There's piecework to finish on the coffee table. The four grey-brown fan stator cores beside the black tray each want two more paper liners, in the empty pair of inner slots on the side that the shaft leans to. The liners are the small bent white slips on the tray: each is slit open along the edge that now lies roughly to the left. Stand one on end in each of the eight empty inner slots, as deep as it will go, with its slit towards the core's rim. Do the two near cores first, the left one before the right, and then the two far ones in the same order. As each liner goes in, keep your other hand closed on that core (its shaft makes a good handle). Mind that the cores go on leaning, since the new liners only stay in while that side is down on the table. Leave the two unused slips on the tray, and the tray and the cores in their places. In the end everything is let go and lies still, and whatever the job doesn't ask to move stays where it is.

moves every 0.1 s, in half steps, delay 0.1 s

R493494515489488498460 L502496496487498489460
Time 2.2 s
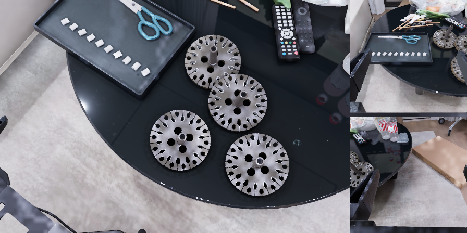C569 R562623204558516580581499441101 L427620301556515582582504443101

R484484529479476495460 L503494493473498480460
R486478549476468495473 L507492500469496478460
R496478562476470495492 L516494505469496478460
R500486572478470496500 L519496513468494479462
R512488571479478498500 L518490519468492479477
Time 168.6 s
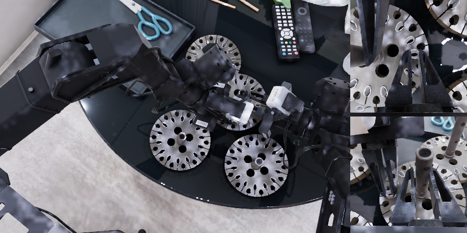C569 R533675327417525551547479586017 L531687318560579492459523412009

L499512498
L499512498
L498514501
L497514502
L495514504
L496514501
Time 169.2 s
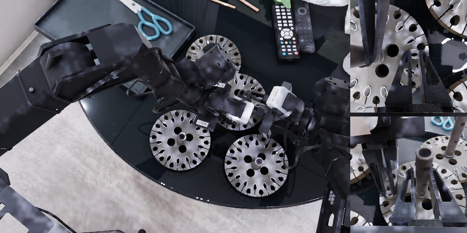C569 R534675327418525551547479586017 L532687318560579492459523412009

L496514501
L496514501
L496510501
hold
hold
L500500500500500500509
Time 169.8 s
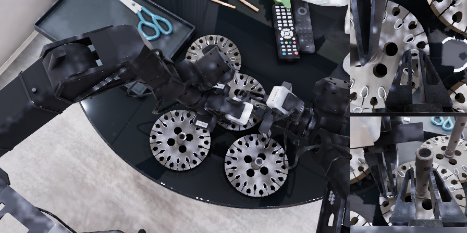C569 R534675327418525551547479586017 L531689318560580493459523412009

L500500500500500500510
L500500500500500500507
hold
hold
hold
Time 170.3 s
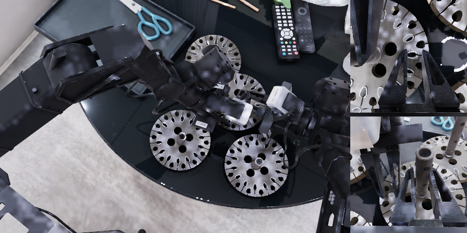C569 R534675327418525551547479586017 L531689318560580493459523412017

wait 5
R500500500500500500529 L488482501
R500500500500500500529 L477464502
R502500499502500499520 L470446502
R506500501 L466444507
R518488494 L465448506
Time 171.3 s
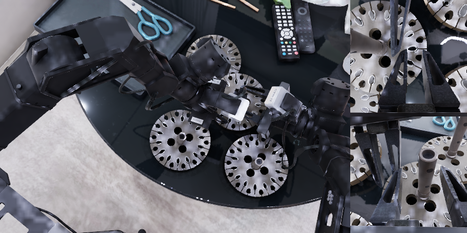C569 R533676327417525550546480586045 L528682319561579493459524412017

R529476486 L466452505
R536468481 L468456503
R540456484 L469458505
R534456485 L471462504
R528460487 L472464503
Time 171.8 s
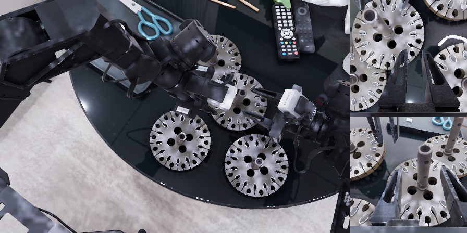C569 R537672323417525550546481587045 L521672319561579493459523412017

R526464488 L475466503
R525464490 L478468504
R522466489 L481472504
R520468490 L482474503
R519470492 L484478502
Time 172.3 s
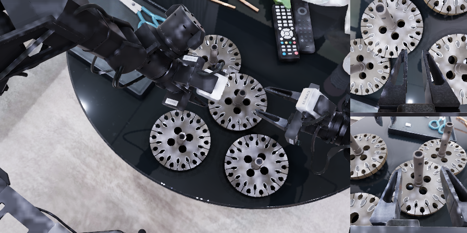C569 R543664320417525550546481587045 L516664320561579493459524412017

R517474493 L484480502
R515476494 L487484502
R514478495 L488486501
R512480496 L491490501
R512482496 L491492501
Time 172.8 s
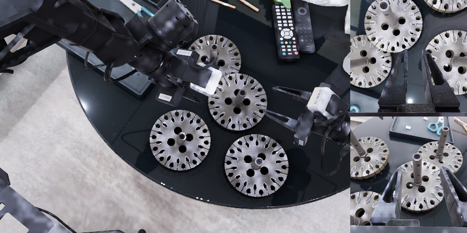C569 R546659318417525550546481587045 L513659321561579493459523412017

R510486497 L493496500
R509488499 L496498501
R506490501
R506492501
R506494501
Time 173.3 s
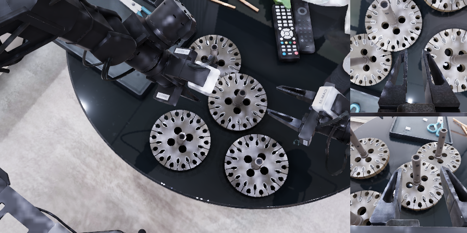C569 R547658318417525550546481587045 L512659321561579493459523412017

R506496501
R506496501
R504496499
hold
hold
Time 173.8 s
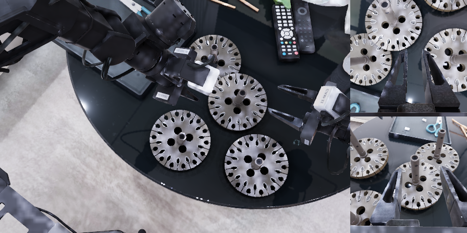C569 R547657318417525550546481586045 L512658321561579493459523412017

hold
hold
hold
hold
hold
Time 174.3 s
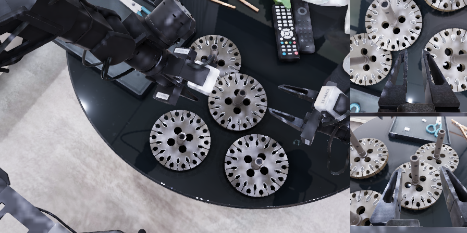C569 R547657318417525550546480586045 L512658321561579493459523412017

hold
hold
hold
hold
hold
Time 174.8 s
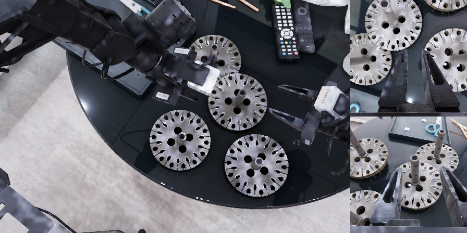C569 R547657318417525550546480586045 L512658321561579493459523412017

hold
hold
hold
hold
hold
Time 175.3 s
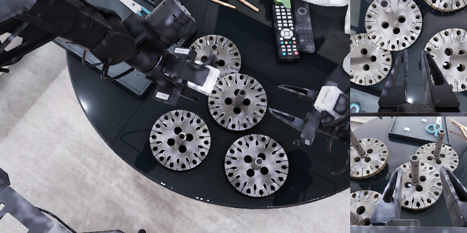C569 R547657318417525550546480586045 L512658321561579493459523412017

done
